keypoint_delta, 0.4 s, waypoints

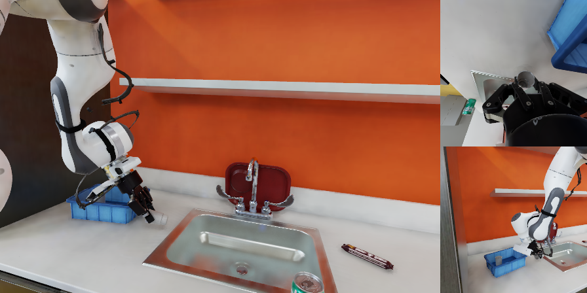R -211 367 711, 53 85 0, -6 4 100, 44. Camera 414, 1 16 99, 100 -5 0

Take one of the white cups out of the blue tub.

R498523502502500548506496468
